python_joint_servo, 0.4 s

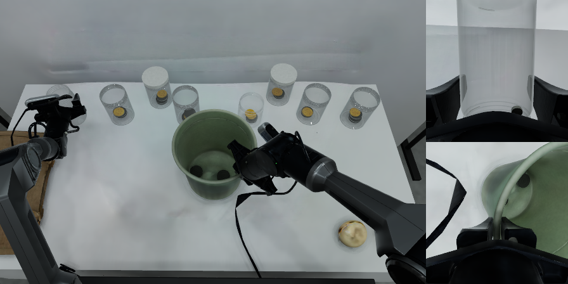R joints 34 99 -69 2 46 84, 297 -56 189, 24 23 -94, 69 65 33, 10. L joints 22 144 -84 14 -41 -7, 585 501 98, 94 21 -26, -22 98 0, 75. Camera 0 0 864, 49 2 -87, 2 -100 -2
right.servo_j([0.592, 1.720, -1.198, 0.035, 0.804, 1.473])
right.gripper.move(0.010)
left.servo_j([0.378, 2.516, -1.466, 0.239, -0.720, -0.117])
left.gripper.move(0.075)

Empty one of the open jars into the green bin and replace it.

right.gripper.move(0.000)
left.servo_j([0.381, 2.517, -1.466, 0.243, -0.722, -0.119])
left.gripper.move(0.041)
